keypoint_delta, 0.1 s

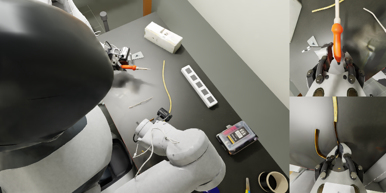R 61 958 198, 17 96 22, 78 0 -63, 3. L -110 886 554, 67 74 -5, -22 13 -97, 24. Camera 970, 0 92 39, 100 0 0

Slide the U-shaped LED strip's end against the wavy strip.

R500500500503500497496500503 L466507505522482544505489497
